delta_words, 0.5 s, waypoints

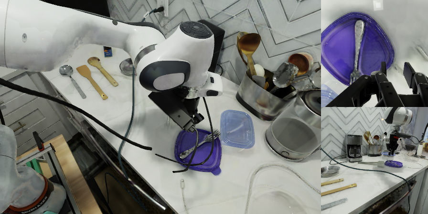R 81 537 378, 4 100 4, -64 -1 77, 30. Camera 654, 0 77 64, 100 0 0

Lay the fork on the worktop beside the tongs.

R right 68 down 46 near 35 tipnear 2 cw 7 tipleft 2 close 1
